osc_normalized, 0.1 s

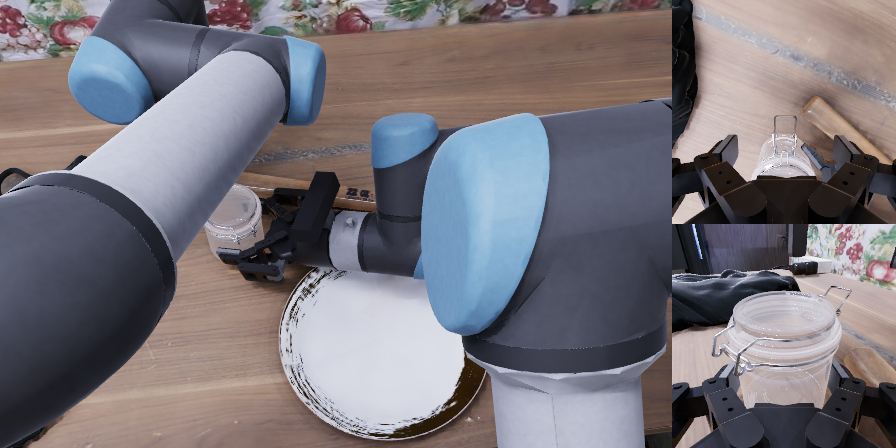R 622 120 31, 42 86 -31, 90 -44 0, 73. L 689 150 118, -1 0 -100, 39 -92 0, 84. Camera 95 56 793, 56 -7 -82, -13 -99 0

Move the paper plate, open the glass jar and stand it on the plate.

[0.000, 0.000, 0.000, 0.000, 0.000, 0.000, -0.18, -0.071, -0.031, -0.002, -0.024, 0.055, 0.005, -0.99]
